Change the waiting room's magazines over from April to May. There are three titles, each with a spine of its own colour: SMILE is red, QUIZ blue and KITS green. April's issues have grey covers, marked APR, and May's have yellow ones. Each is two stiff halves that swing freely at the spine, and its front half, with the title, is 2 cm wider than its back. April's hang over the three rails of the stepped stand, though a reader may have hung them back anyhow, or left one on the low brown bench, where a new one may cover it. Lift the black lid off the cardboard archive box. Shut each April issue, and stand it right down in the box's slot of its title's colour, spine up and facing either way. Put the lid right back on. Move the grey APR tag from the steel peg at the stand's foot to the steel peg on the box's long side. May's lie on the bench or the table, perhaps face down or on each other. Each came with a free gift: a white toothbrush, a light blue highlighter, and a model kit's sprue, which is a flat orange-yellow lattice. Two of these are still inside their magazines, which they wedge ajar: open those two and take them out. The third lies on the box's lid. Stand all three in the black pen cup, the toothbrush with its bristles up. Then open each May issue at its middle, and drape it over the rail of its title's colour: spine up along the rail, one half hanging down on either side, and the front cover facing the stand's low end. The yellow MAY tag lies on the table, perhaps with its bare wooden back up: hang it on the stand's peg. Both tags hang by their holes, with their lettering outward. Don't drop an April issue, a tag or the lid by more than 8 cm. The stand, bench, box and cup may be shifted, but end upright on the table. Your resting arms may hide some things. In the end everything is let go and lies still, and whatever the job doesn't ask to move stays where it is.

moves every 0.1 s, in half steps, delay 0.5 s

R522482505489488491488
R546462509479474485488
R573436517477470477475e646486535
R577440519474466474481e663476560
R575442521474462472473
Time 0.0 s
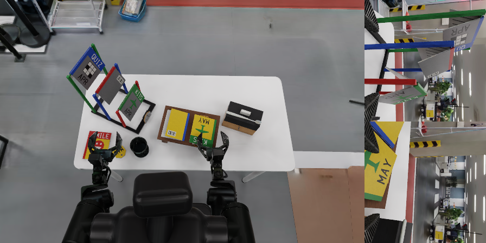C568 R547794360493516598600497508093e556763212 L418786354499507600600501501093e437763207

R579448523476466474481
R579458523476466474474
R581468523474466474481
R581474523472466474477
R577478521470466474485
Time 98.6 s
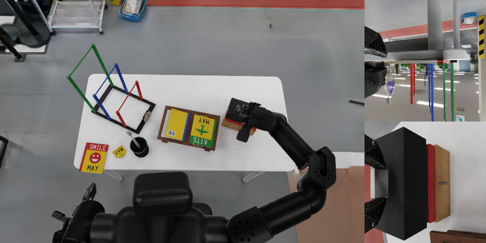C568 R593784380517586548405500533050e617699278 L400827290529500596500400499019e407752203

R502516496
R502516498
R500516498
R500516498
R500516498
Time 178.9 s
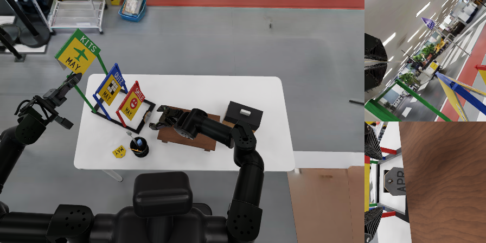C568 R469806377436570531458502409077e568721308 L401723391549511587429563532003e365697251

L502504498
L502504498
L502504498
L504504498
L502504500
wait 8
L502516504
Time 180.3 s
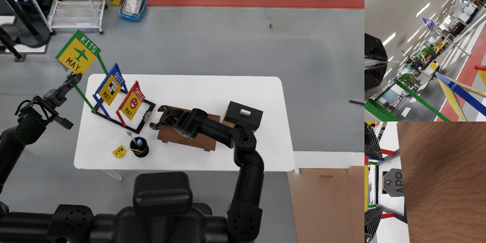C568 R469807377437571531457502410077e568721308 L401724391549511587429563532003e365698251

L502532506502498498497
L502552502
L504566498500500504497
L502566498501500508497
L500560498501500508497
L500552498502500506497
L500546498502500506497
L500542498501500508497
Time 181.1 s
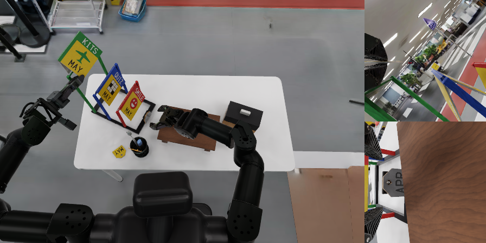C568 R469807377437571531457502410077e568721308 L401730392548509587429563533003e365699253

L500540498501500508497
L500538500503500508497
L498540498503500508497
L498540498503500508497
L500540498501500508497
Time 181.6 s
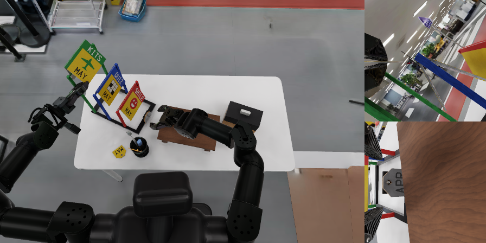C568 R469807377437571531457501410077e568721308 L401743392548510587426557534003e366703255

L502526498
L500512498
hold
hold
hold
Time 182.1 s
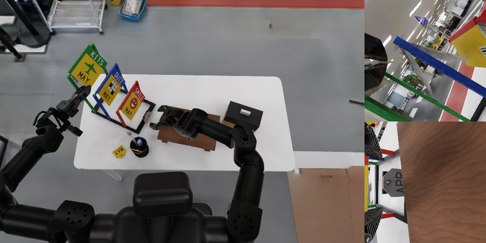C568 R469807377437571531457501410077e568721308 L401751392547511588422551536003e367706257

L502502498500500500518
L502502498500500500518
L500502500500500500514
L500502500500500500506
hold
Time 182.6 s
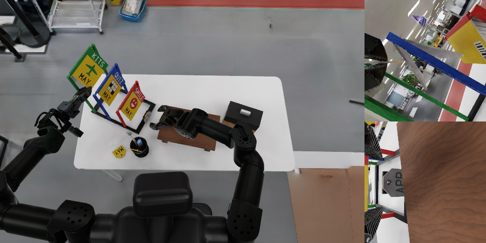C568 R469807377437571531457501410077e568721308 L401753392547511588421550536003e367707258

hold
hold
hold
hold
hold
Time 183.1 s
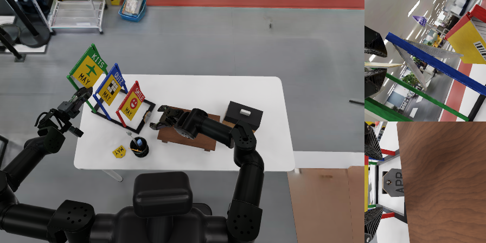C568 R469807377437571531457501410077e568721308 L401753392547511588421550536020e368707258

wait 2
R486514507500502498500
R473530514498502496500
R461536514
R465536516498502498500
R473532514
R475526510
R483524509
R484522507
R488512503
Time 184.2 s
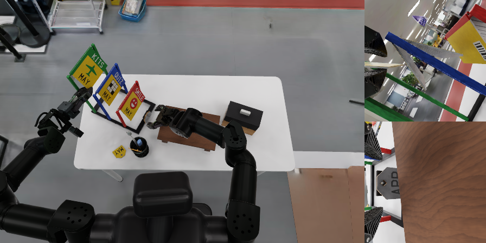C568 R465812380438572531456501410077e559723308 L401753392547511588421550536020e368707258

R494504500
R498500500500500498475
R496500500500500498475
R496498500500500500480
R496496500502500500490
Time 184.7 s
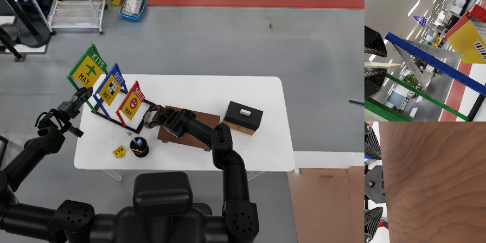C568 R460818383439572531455501411077e549727307 L401754392547511588421550536020e368707258

R496496500502498500490
R496496500500498500490
R496496500
R496496502
R494496502
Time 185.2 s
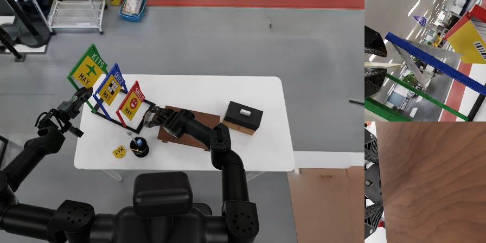C568 R460819383439573531455501411063e547727307 L401754392547511588421550536020e368707258

R494496502
R496496500
R496496500
R496496500
R496496500
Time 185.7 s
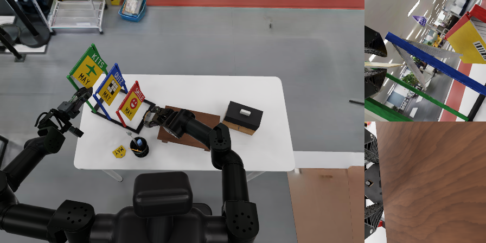C568 R460819383439573531455501411063e548727307 L401754392547511588421550536020e368707258

R496496502
R496496502
R496498500
R496498500
R496498502
R496498502
R496496500
R496496500
R496496500
R502494498 L493498490
R506490494 L487498481
R518490493 L476496462
R523488491 L473494450
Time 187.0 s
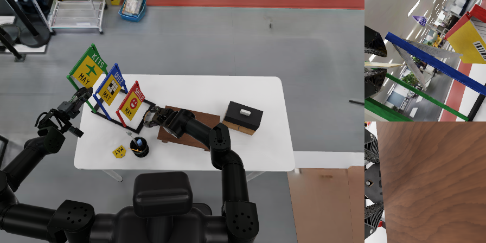C568 R460819383440573531455501411063e548727307 L401754392547511588421550536020e367707258

R523474491 L474504436500508508500
R519462491 L483516427501516514500
R520430493502504502490 L500536440502528526511
R524406496502506502490 L517550455504538536511
R546390495502514502490 L522552467506538538516
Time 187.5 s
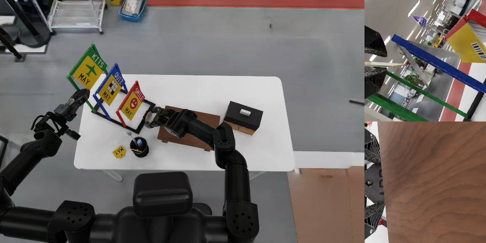C568 R462817381439573531455501411063e553725307 L398753387547511588421549536020e366705254

R565386492500522502490 L522550471506538538511
R581394489500526500490 L524546471506540536514
R585398489500530500490e588478469 L524544473506540536510
R595412484500532502490e587490459 L524544473508540537514
R599424482500534502490 L526540476510540537510
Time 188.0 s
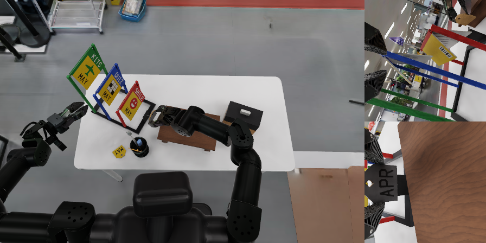C568 R470803379441574534451500413063e568719308 L398761371563521574423530557030e365702250

R612448479498538500490 L526542474508540537514
R618458479498540502490 L526542474508540537510
R624480478498542502490 L526542474508540537515
R626494478498542500490 L528542472508540537511
R624510474498542500490 L532542472506542536514
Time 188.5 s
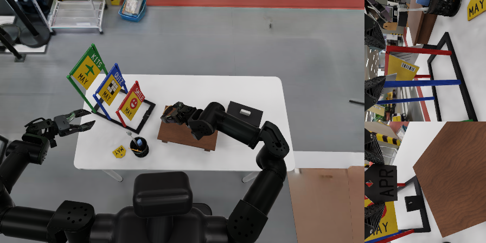C568 R494780375453574548428500430063e591711301 L405776361576544548445502584049e367706256

R626516476498542500490 L534542470506544536509
R622532474496542500490 L534542472508542537506
R622542478496542500490e534510434 L532544470506542536500e505512510
R614562473496538500490e526516439 L534544470506542534500e507514512
R610572475496536500490 L538540474508540535500
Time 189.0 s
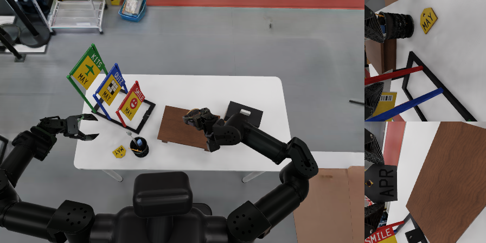C568 R526773370474575560407498463063e609709286 L410789352568569523483484597068e368707261

R600588474494534500490 L536542470508542537500
R598596478496532498490 L538542466506544534500
R592608476496530498490 L536546466504542536500
R586612477494528500490 L522550467507546545500e557374622
R569604478494524500490 L510552463509552551500e584366635
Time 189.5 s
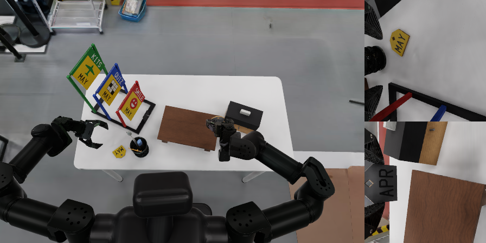C568 R557782365498577564400498499063e619710270 L416803344544590505529481594076e370708266

R557594484496520498490 L491552457508554557500e608372639
R529556488498510500490 L468530470505536544500e582406593
R508522493 L467504484503516522500e538454536
L484498499502502506500
hold
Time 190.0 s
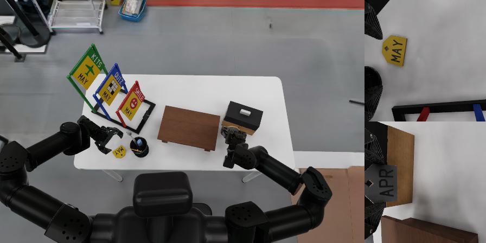C568 R580806361515578561404498526063e620715264 L428814337522598499560487579076e376701278

hold
hold
hold
hold
hold
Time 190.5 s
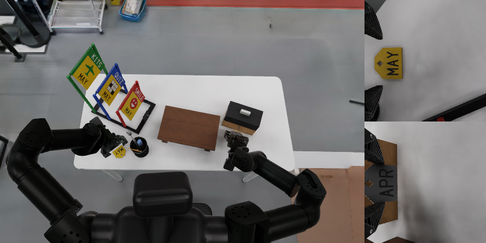C568 R585815359519579559405499532063e619719264 L426820332500600500576500565076e388687294

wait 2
R504506506498500498490
R507512510
R507508514
R505504514
R501500510
R500498506
hold
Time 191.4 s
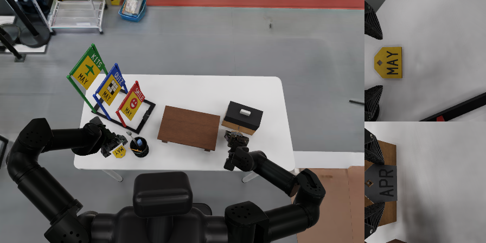C568 R586817360520579558405500533063e619719264 L426820332500600500576500565076e388687294

hold
hold
hold
hold
hold
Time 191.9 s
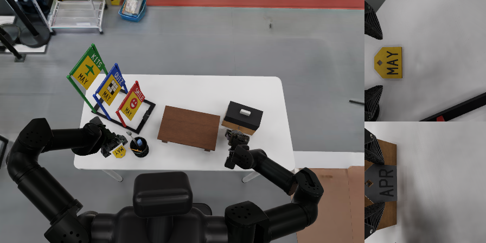C568 R587817362520579558405500533063e618720265 L426820332500600500576500565076e388687294

hold
R498500502506500500490
R498500504510498501490
R500508500
R504510500
R508508506
R505506510
R505504510
R505504512
R503504512
R505502512
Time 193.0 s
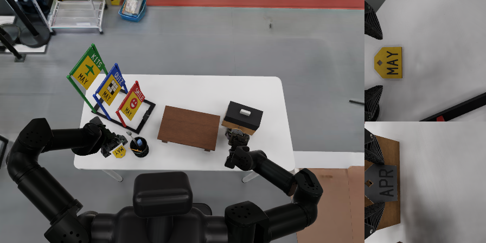C568 R587818364519576562405498532063e617721265 L426820332500600500576500565076e388687294

R503500508
hold
hold
hold
R500500500500500500514
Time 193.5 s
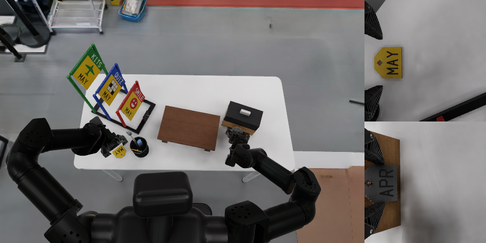C568 R588819367519576561405498532063e616722266 L426820332500600500576500565076e388687294

R500500500500500500513
R500500500500500500511
hold
hold
hold
